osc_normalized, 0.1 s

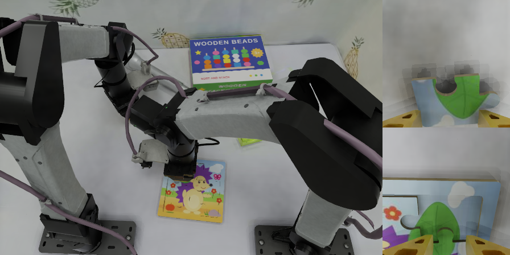R 163 35 25, 2 3 -100, 100 -5 2, 23. L 338 197 24, 2 0 -100, -79 -61 -2, 40. Camera -77 -8 635, 50 3 -87, 4 -100 -2

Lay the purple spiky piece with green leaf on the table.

[-0.004, -0.007, -0.023, -0.017, 0.009, -0.006, 0.49, -0.003, 0.002, -0.010, 0.004, 0.004, 0.000, 0.23]
